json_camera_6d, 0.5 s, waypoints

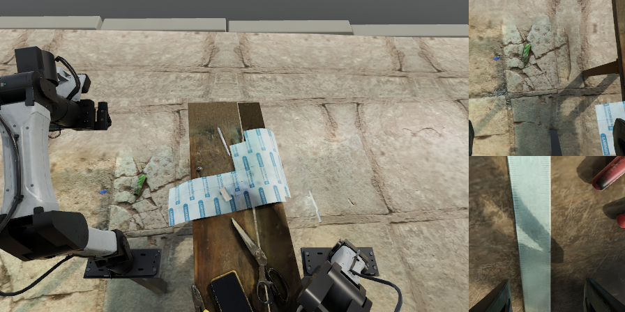R 3 531 665, 3 50 87, 14 -86 49, 52. L -369 -85 727, -2 9 100, 100 -3 2, 98. Camera 873, 0 -53 -85
{"right": {"position": [0.003, 0.531, 0.665], "rotation": [-0.990, -0.108, 0.095, 0.141, -0.860, 0.490], "gripper": 0.052}, "left": {"position": [-0.369, -0.085, 0.727], "rotation": [-0.029, -0.995, 0.091, 0.999, -0.027, 0.019], "gripper": 0.098}}

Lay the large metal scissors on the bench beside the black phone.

{"right": {"position": [0.043, 0.348, 0.728], "rotation": [-0.791, -0.518, 0.326, 0.611, -0.678, 0.407], "gripper": 0.053}, "left": {"position": [-0.369, -0.085, 0.727], "rotation": [-0.029, -0.995, 0.091, 0.999, -0.027, 0.018], "gripper": 0.098}}
